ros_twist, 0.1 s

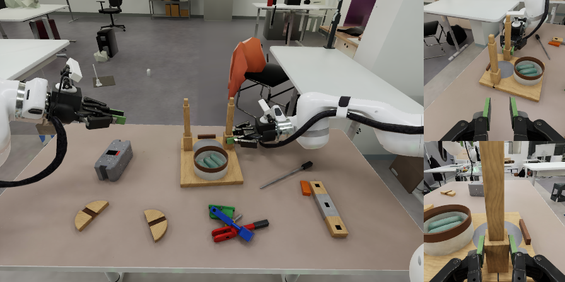R 597 -82 65, -9 99 -14, 100 9 0, 33. L 472 239 220, 42 -80 -43, -89 -46 0, 31. Camera -78 -1 563, 79 -2 -61, -1 -100 3

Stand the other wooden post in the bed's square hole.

right_twist: {linear: {x: 0.000, y: 0.000, z: 0.000}, angular: {x: 0.00, y: 0.00, z: 0.00}}
right_gripper: {position: 0.005}
left_twist: {linear: {x: 0.000, y: 0.000, z: 0.000}, angular: {x: 0.00, y: 0.00, z: 0.00}}
left_gripper: {position: 0.031}
